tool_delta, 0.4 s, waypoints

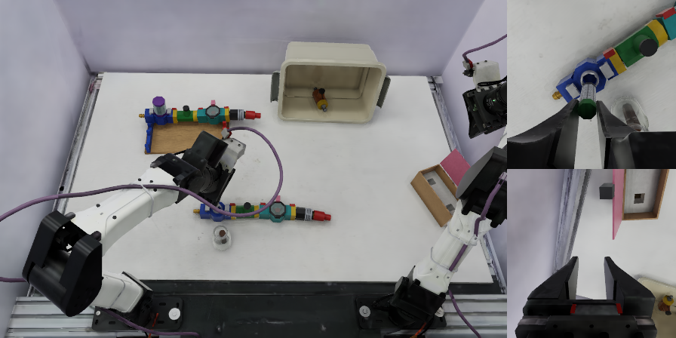R 561 751 578, 1 94 35, -96 11 -27, 34. L -87 843 441, 25 87 42, 86 0 -51, 16. Camera 954, 1 85 52, 100 -1 0

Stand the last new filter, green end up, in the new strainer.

R515501511492506502501 L502500498499502499484
